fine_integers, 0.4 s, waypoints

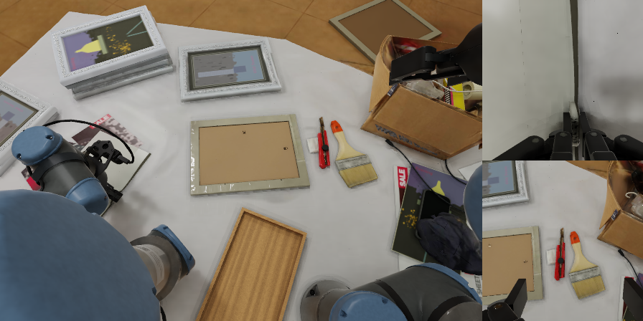R 374 -309 409, 48 0 -88, 1 -100 0, 88. L 286 350 16, -1 0 -100, -47 -88 0, 9. Camera 81 -27 719, 42 1 -91, 2 -100 0
37424,-30896,40934,-30399,-99,-7844,8760,28629,35022,1608,30453,-7571,-93,870

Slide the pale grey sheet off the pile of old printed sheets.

37424,-30896,40935,-30399,-99,-7844,8760,32100,42259,12862,30445,-7570,-118,0
